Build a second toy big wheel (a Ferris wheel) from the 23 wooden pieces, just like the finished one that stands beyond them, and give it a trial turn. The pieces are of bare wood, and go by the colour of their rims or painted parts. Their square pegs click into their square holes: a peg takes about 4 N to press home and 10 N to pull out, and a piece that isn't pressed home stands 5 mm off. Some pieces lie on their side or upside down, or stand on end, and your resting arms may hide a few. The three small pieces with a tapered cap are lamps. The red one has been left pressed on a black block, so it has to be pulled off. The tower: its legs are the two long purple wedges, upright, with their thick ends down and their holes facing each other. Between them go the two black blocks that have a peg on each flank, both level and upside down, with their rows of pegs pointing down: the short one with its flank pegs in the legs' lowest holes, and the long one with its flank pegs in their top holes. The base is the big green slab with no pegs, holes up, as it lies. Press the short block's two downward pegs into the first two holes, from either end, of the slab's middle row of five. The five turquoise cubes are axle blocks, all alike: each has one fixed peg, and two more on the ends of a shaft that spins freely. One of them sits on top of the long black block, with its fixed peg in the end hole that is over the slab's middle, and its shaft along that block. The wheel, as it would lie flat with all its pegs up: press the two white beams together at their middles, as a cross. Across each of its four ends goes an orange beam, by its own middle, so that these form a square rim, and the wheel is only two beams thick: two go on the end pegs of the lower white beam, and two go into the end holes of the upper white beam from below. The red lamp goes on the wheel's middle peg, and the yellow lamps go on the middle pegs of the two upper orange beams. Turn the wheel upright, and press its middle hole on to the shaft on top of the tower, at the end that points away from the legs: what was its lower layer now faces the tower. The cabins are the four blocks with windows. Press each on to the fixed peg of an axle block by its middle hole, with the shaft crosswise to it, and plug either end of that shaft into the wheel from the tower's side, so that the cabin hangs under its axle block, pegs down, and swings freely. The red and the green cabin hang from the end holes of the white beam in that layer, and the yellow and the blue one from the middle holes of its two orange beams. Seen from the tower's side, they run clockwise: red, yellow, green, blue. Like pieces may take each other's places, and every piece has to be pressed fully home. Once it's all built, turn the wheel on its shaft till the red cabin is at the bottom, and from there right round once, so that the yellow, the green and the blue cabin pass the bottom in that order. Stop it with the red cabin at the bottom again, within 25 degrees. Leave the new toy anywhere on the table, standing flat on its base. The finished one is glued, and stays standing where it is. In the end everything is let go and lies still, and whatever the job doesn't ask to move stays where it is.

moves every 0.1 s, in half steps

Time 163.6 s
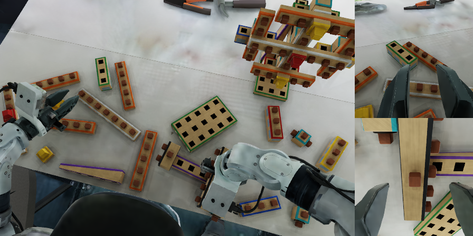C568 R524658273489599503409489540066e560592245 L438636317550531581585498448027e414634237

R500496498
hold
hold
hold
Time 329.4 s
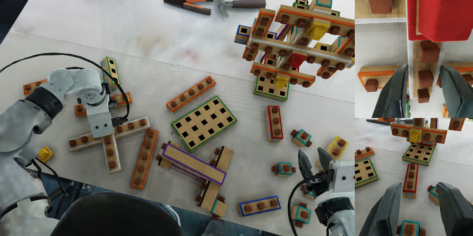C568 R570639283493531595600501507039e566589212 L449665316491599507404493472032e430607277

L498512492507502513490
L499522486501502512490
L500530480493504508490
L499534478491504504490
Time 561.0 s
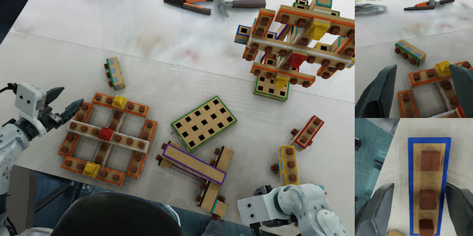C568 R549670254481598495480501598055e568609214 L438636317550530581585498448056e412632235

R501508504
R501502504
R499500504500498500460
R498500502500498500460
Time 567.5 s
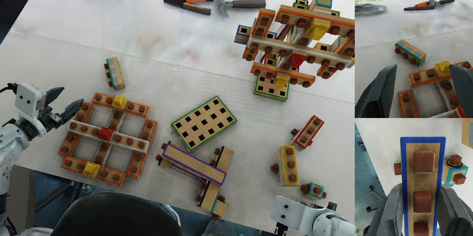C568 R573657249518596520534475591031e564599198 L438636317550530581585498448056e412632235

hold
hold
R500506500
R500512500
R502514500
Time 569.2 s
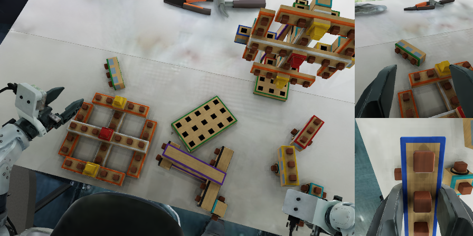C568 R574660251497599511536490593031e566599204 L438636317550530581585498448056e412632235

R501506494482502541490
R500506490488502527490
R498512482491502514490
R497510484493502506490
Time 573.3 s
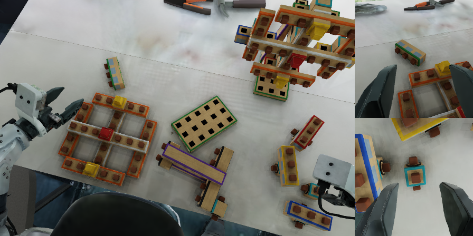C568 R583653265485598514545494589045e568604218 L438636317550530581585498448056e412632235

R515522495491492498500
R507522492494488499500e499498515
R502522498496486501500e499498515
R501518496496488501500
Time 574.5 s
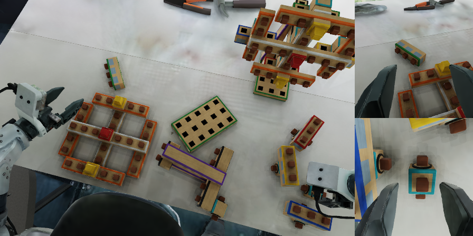C568 R584662264482598504533502594045e568607224 L438636317550530581585498448056e412632235

R502496502
R503494503
R503494503
R500496502
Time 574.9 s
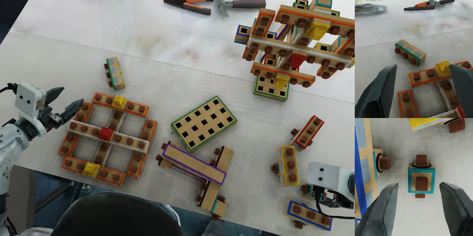C568 R584662264482598504533502594045e568607224 L438636317550530581585498448056e412632235

hold
hold
hold
hold
R502514500500502500500
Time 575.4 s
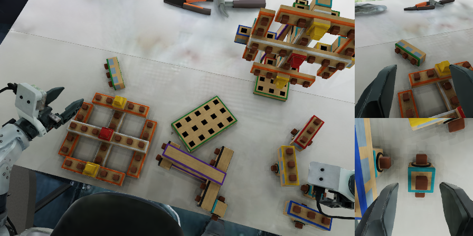C568 R584662264482598505533501594045e568607224 L438636317550530581585498448056e412632235

R502526500
R503532497500504500500
R503528493
R503522495
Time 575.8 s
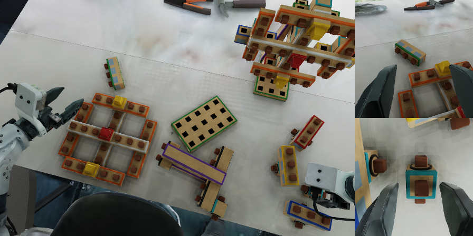C568 R584666264482598506535501594045e567609224 L438636317550530581585498448056e412632235

R500522498
R498522498
R498520498
R498520498
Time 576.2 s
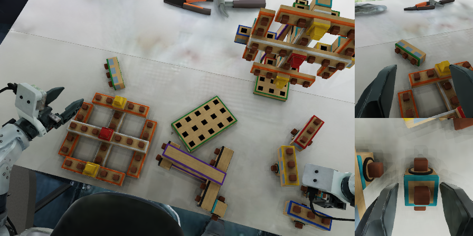C568 R584669264482598506535500594045e567610225 L438636317550530581585498448056e412632235

R497518497
R499512496
R499508496
R499508496498500500460
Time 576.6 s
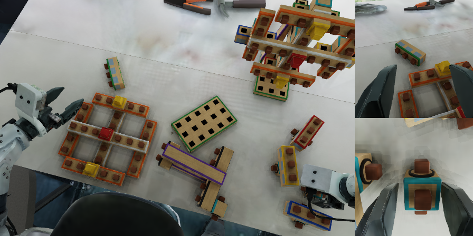C568 R584670264482598506535500594038e567611225 L438636317550530581585498448056e412632235

R497506497498500500460
R497506497498500500469e500494502
R497506497498500500469
R499506496498500500469
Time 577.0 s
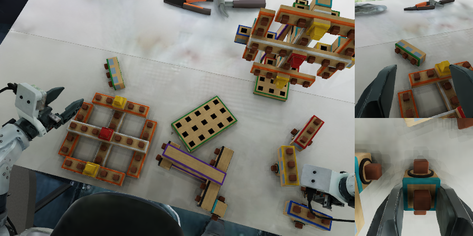C568 R584670264483598506535500594031e567610226 L438636317550530581585498448056e412632235

R499506496
R497504497
R497504497
R497504497
R499504496
R499504496
R499504496
R499504496
R501474496
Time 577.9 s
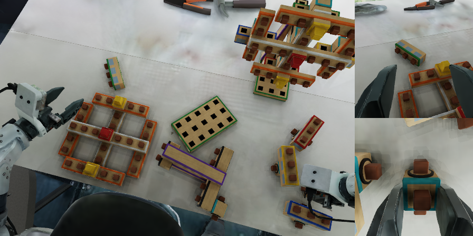C568 R584670264483598506535501594031e567609225 L438636317550530581585498448056e412632235

R503442495
R488408509
R472390529502498502490
R439402550503494503490
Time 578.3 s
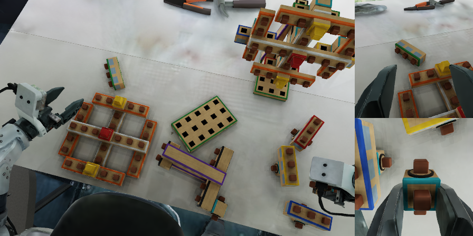C568 R582655266484599505534501594031e568603224 L438636317550530581585498448056e412632235

R419420561503492503490
R417452559500492502490
R428476553500494500490e492488539
R435492547498494498490e491490543
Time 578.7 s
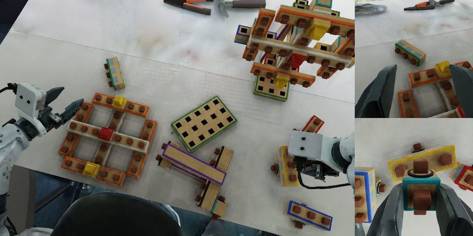C568 R569646277483598506529500596031e567601230 L438636317550530581585498448056e412632235

R457498528
R457518526
R451526536500496500490
R441530548502494500490
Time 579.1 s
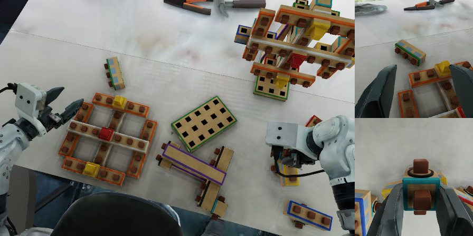C568 R559650283481598502526503596031e565602236 L438636317550530581585498448056e412632235

R463516535e487498534
R470526531e488498529
R469540525502498500490
R464548524
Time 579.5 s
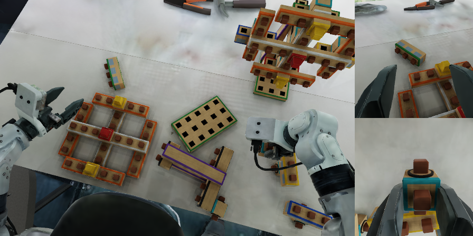C568 R552656288482598502523502597031e563604242 L438636317550530581585498448056e412632235

R471536525
R485532518
R494528511
R500522508
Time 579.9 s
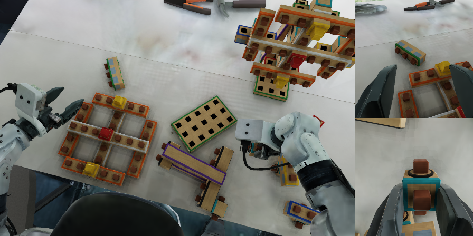C568 R550663289482598502524502597031e561607244 L438636317550530581585498448056e412632235

R496516509
R498512509
R496510509
R496510509
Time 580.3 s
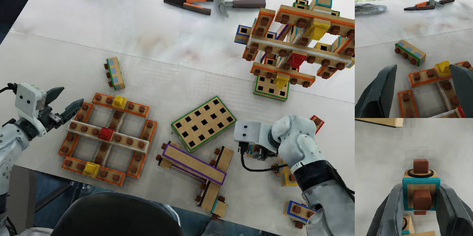C568 R549667289482598502524502597031e560609245 L438636317550530581585498448056e412632235

R495510507
R497508507
R498502509
R498498509
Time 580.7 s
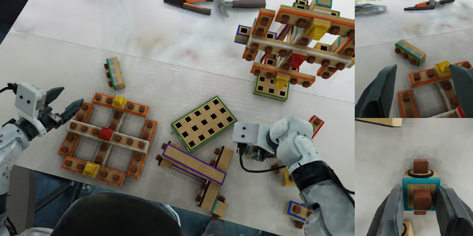C568 R549669289482598502524502597031e560610245 L438636317550530581585498448056e412632235

R497494507
R495494507
R497494507
R499494506
R497494507
R497494507
R499496504
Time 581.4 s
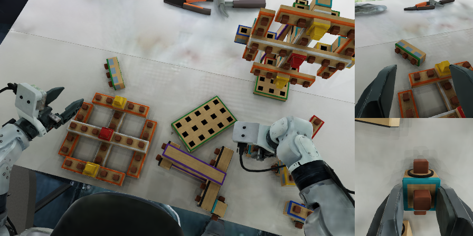C568 R549668290482598503524501597031e560610245 L438636317550530581585498448056e412632235

R498498502
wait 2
R501504504
R502508508498500500490
R501512506
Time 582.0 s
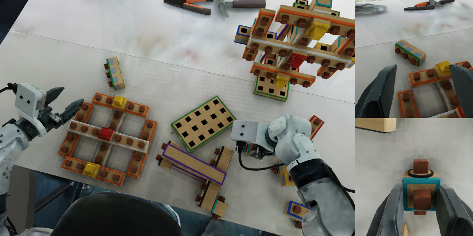C568 R549669291482598504523501597031e559611246 L438636317550530581585498448056e412632235

R504512501
R503508495
R501508496
R501506494
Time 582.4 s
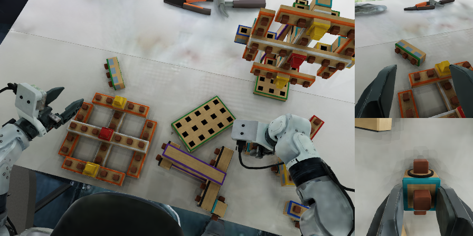C568 R549669292482598503523501597031e559611247 L438636317550530581585498448056e412632235

R501506496
R501506494
R501506494
R501504496
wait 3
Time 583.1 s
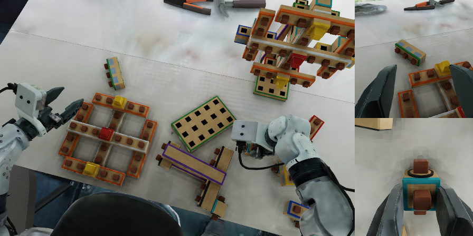C568 R549670291482598503523501597031e559611246 L438636317550530581585498448056e413632236

R500502498500500500525 L508514517490486502511
R500502498500500500525 L517526531480472502511
R500500498500500500521 L529538537472466502506
R500496502 L530550532468466503500
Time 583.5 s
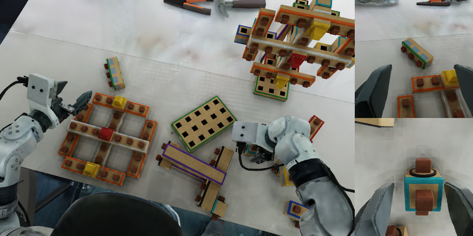C568 R549671291482598502524502597055e559611246 L440638323536538585593495463066e416635244

R504466501 L527554529468466505500
R507438503 L526552527468466505500
R504442501 L518542516474478504500
R479456509508506517500 L520542518475478506500
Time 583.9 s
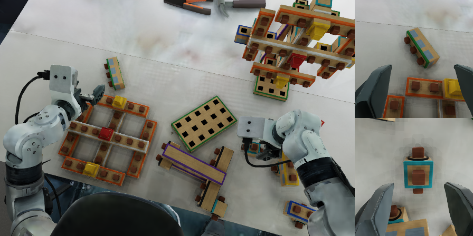C568 R551663291483599503524501597055e560608245 L444644329521550584598492480066e424638254

R464462514517512529500 L520544526473472506500
R453462521523516538500 L532544534470468505500
R450464523525516539500 L528546533469466507500e565490555
R446466526525516539500 L526546533469464507500e560482550
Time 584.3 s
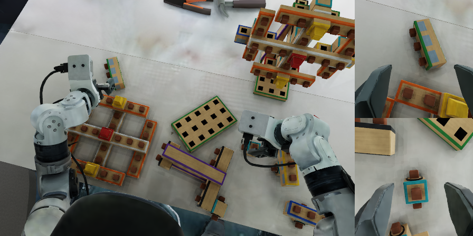C568 R544658294464592517534496594055e563608241 L447651335500564576600494505066e437638266

R448464526527516539500 L531544536470464505500
R448462526527516539500 L537542537472466504500
R450460525527518539500 L529540537473464508500
R460460523527520537500 L517526523483478508500
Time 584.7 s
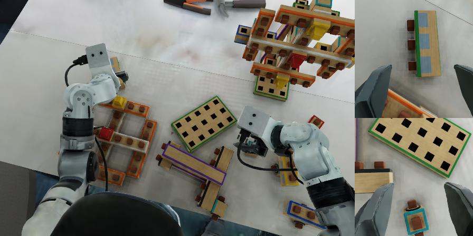C568 R537654297449578535546491588055e564610236 L453658342485577563596496527066e447633273

R469460519526522535500 L508512510492492508500
R484458512528524533500 L505496505501500506500
R495456507527526531500 L511488506503504503500
R516456498526532527500e514486444 L512484508505504503500
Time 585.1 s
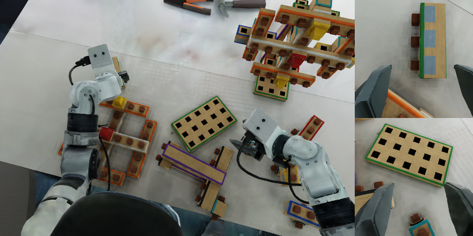C568 R536651298444563554563490577055e566612228 L452661342482578559595499531066e449632274

R529456494524534523500e513478440 L514486507505504503500
R542460485521536522500 L511488506505504503500
R548462483521538520500 L507490505
R558458483522540518500 L505494503
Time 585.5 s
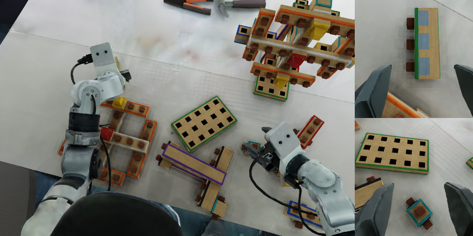C568 R545648293454553571581491558055e568607217 L453659343482577561596500529066e449632275

R560456483522540518500
R562456484522540516500
R564454484522540516500
R540462495519526510500
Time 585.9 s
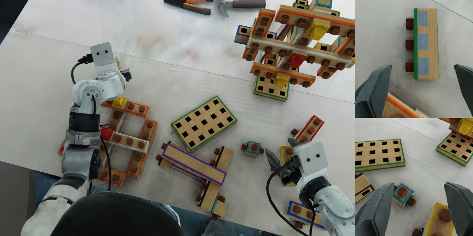C568 R557645288470544585593494536055e567601209 L453659343482577561596500529066e449632275

R536464496519524510500
R539470493516524509500
R544478486510526510500
R528474498511516506500
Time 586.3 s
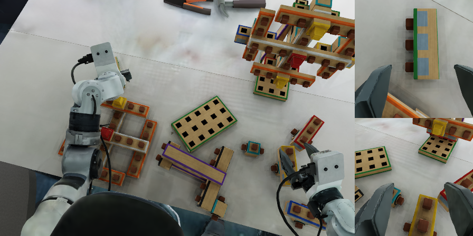C568 R563642286481538591597496522055e566597207 L453659343482577561596500529066e449632275

R522478499510514506500
R523484495507514505500
R525490492505514505500
R520486496507512505500
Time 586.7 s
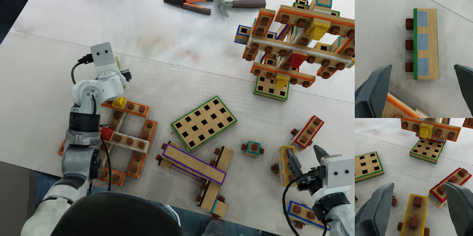C568 R567640285487535593599498515055e566595206 L453659343482577561596500529066e449632275

R518488496507512505500e498490502
R519494494505512505500e498490502
R517492494505510503500
R519498492503510503500
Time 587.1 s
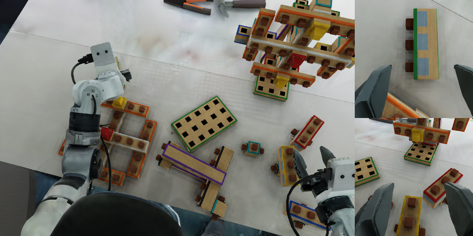C568 R570639284492532594600499509055e566594206 L453659343482577561596500529066e449632275

R513498495502508502500
R508494498
R505498497
R503500497
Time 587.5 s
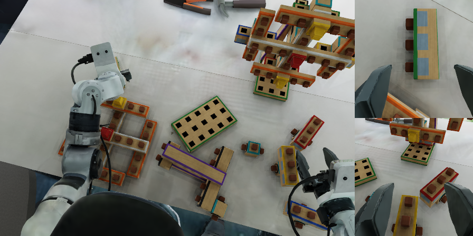C568 R571638283494531595600499507055e566594206 L453659343482577561596500529066e449632275

hold
hold
R503502497
hold
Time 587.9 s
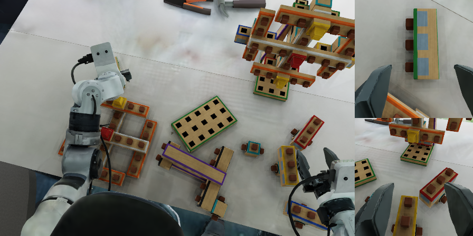C568 R571638283494531595600499506055e566594206 L453659343482577561596500529066e449632275

hold
hold
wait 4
L495514515
L492524526
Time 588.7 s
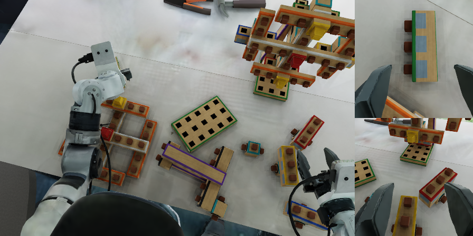C568 R571638283494531595600500506055e566594206 L454660344482576562596499529066e450631275

L488532529498498500500
L484530522
L485526518
L487522513
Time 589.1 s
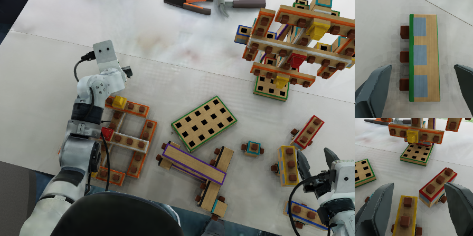C568 R571638283494531595600500506055e566594206 L453664348482577561596499529066e450627278

L486520511
L486518511
L486514511
L488514509
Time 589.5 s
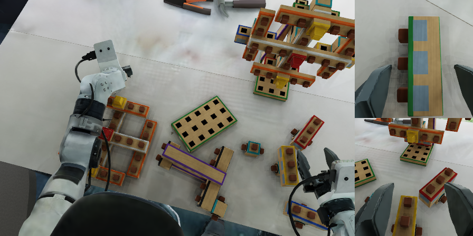C568 R571638283494531595600500506055e566594206 L452667350482577561596499529066e451624279

L487514507
L488510503
L490506500
L492500500500498502460
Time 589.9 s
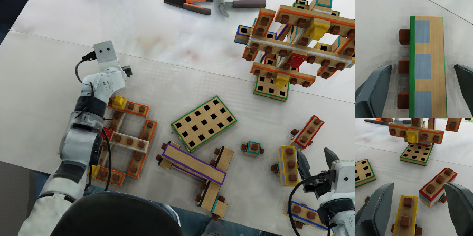C568 R571638283494531595600500506055e566594206 L452668351482577561596499530059e452622280

L492502500498498502460
L492500500498498500460
L494502499498498500460
L496502499500498500460
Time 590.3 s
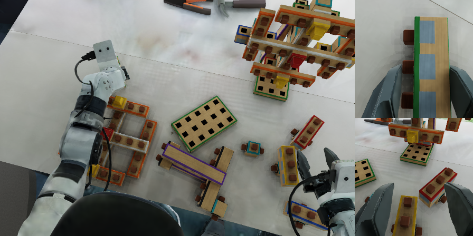C568 R571638283494531595600500506055e566594206 L451668351482577561595499530043e452621280

L496502499500498502460
hold
hold
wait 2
R488500501506490489500 L503474495502506502490
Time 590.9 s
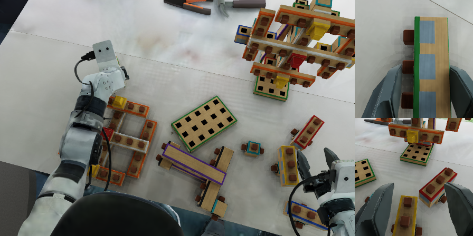C568 R571638283494530595600499507055e566594206 L451668351480577561595500531043e451622280

R476500503513482477500 L507448492505510503490
R466504501515474468500 L522436489513524503490
R466514495513474464500 L532436487520534506490
R466514495514474462500 L535444480522540507490
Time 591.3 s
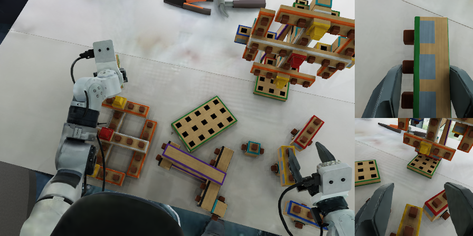C568 R565637285484521596596481520055e566600204 L453661348485572568598504517043e447629276

R465510498517474464500 L536444480525542509490
R463508498517474464500 L536446480525542509490
R463506500514474462500 L538448477524544507490
R463506500516472462500 L540450477522544507490
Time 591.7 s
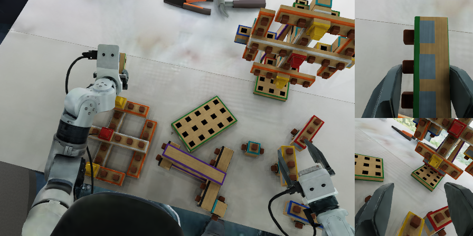C568 R560637285474515595586458530055e566606204 L458653344499561579599510494043e440634271

R463504500517472464500 L537452473523542509490
R463506500517474464500 L539454473523542509490
R461506498517472464500 L537456471522542507490
R463504500517474464500 L535454474522542507490
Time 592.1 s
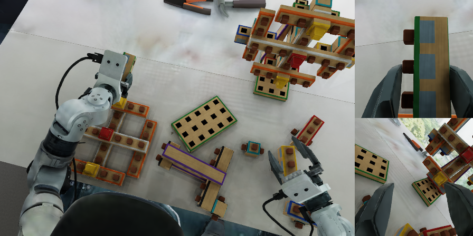C568 R554637286462512592568437537055e566611205 L464646339516552584593519470043e432633268

R463504500517474466500 L533454474522540507490
R463504500517474466500 L529454475522540507490
R464504502519474465500 L527454476522538507490
R466504501518474463500 L527452476524538507490
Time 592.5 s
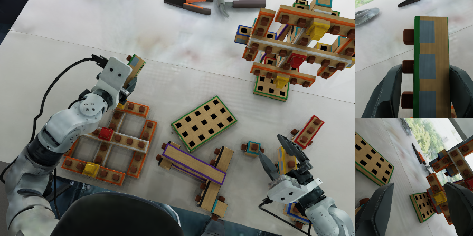C568 R548638287450511586547421538055e566614208 L469639333534543583582530451043e425629265

R466502501518474463500 L527452476524538507490
R466500501519474465500 L525454476525538509490
R466500501519474465500 L525456476525538509490
R466500501519474465500 L525462476525538509490
